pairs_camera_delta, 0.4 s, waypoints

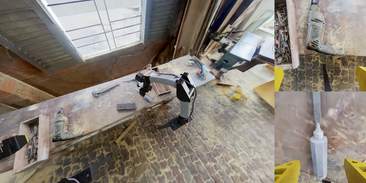R 77 14 748, 0 51 86, 68 -63 37, 58. L -556 236 337, -19 8 98, 91 -37 21, 94. Camera 724, 0 -50 -87

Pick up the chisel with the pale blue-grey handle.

R: position x=+2 y=+23 z=+31 rotation rx=-0.1 ry=-0.1 rz=-0.2 grip=-1
